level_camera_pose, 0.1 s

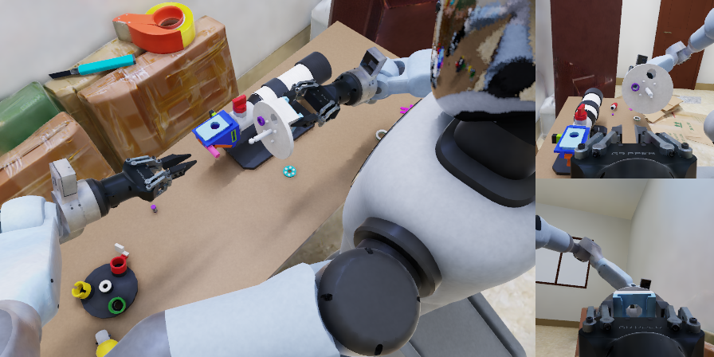R 34 642 529, -75 -28 -60, -60 -10 80, 56. L -152 689 453, 77 25 58, 62 -10 -78, 19. Camera 1415, 0 86 51, 100 0 0
R509661382425472440440490580056 L462672363577525558562490422019

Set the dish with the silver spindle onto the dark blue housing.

R505662382426466442442491581015 L462671364578526557561493421019
